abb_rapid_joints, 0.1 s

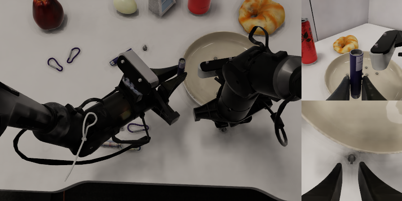R joints 37 106 -55 -2 42 23, 253 -129 46, 0 0 -100, 23 -97 1, 18. L joints -50 112 -35 1 -61 2, 308 -24 134, 66 -72 -23, -74 -68 0, 12. Camera -9 -8 715, 41 5 -91, 7 -100 -2
T_ROB_R: MoveAbsJ [36.6,106.0,-54.9,-1.9,41.8,23.5], vmax, fine, tool0;
T_ROB_R: g_MoveTo 17.8;
T_ROB_L: MoveAbsJ [-49.6,111.5,-34.6,0.8,-60.8,2.5], vmax, fine, tool0;
T_ROB_L: g_MoveTo 11.7;

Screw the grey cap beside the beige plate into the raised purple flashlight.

T_ROB_R: MoveAbsJ [36.1,106.5,-54.4,-1.1,41.6,22.9], vmax, fine, tool0;
T_ROB_R: g_MoveTo 18.1;
T_ROB_L: MoveAbsJ [-49.4,111.5,-34.3,1.3,-60.6,2.1], vmax, fine, tool0;
T_ROB_L: g_MoveTo 0.0;
